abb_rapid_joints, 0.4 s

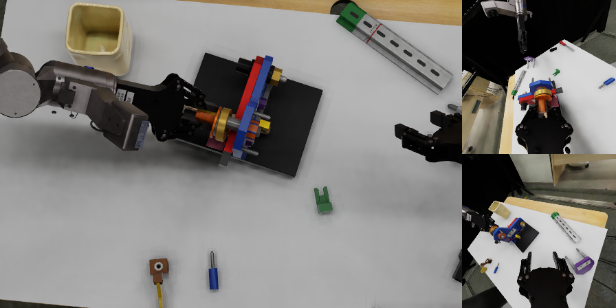R joints 11 78 -39 -110 80 26 8, 402 -233 172, 45 55 -70, 46 -82 -34, 55. L joints -38 44 68 -75 -14 -33 -43, 397 53 130, 1 -90 -44, -87 21 -45, 18. Camera 149 -7 1087, 20 2 -98, 10 -99 0
T_ROB_R: MoveAbsJ [10.5,77.8,-39.2,-109.6,79.7,26.5,7.8], vmax, fine, tool0;
T_ROB_R: g_MoveTo 55.0;
T_ROB_L: MoveAbsJ [-38.1,44.3,68.2,-74.5,-13.7,-32.9,-43.3], vmax, fine, tool0;
T_ROB_L: g_MoveTo 18.0;

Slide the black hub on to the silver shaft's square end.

T_ROB_R: g_MoveTo 55.7;
T_ROB_L: MoveAbsJ [-37.7,43.5,68.4,-76.0,-12.8,-31.2,-41.9], vmax, fine, tool0;
T_ROB_L: g_MoveTo 0.0;
